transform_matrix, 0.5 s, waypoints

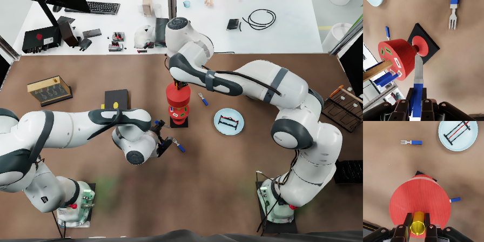R 443 -20 373, 0 0 -100, -87 -49 0, 23. L 323 82 183, 71 -19 -68, -45 62 -64, 15. Camera -150 -28 1208, 44 -1 -90, -1 -100 0
right matrix: 0.490 -0.872 -0.002 0.443 -0.872 -0.490 -0.002 -0.020 0.001 0.003 -1.000 0.373; gripper: 0.023
left matrix: -0.541 -0.453 0.709 0.323 -0.764 0.617 -0.188 0.082 -0.352 -0.643 -0.680 0.183; gripper: 0.015

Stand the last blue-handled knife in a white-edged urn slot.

right matrix: 0.490 -0.872 -0.002 0.443 -0.872 -0.490 -0.003 -0.020 0.001 0.003 -1.000 0.373; gripper: 0.000
left matrix: -0.655 0.117 0.746 0.335 -0.201 0.925 -0.322 0.055 -0.728 -0.361 -0.583 0.207; gripper: 0.000
